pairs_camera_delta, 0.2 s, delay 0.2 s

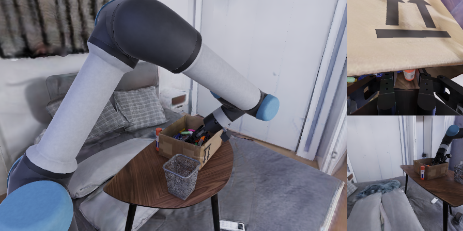R 58 106 881, -74 57 35, -33 14 -93, 34. Camera 544, 1 -91 -42

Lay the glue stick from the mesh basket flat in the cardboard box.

position x=+7 y=-16 z=-8 rotation rx=+0.1 ry=+0.1 rz=-0.1
